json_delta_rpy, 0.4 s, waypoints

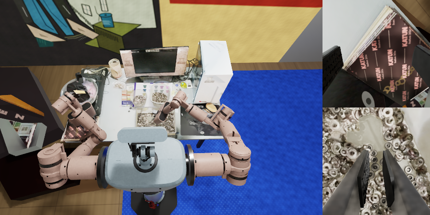R 442 -33 26, 17 38 -91, 91 -41 0, 14. L 361 412 119, -4 0 -100, -67 74 2, 82. Camera -170 -46 1278, 49 -2 -87, -3 -100 1

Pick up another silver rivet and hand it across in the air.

{"right": {"position": {"x": 0.3, "y": 1.7, "z": -9.9}, "rotation": {"roll": 0.0, "pitch": 0.1, "yaw": 0.3}, "grip": 0.16}, "left": {"position": {"x": 0.1, "y": 0.0, "z": 0.1}}}
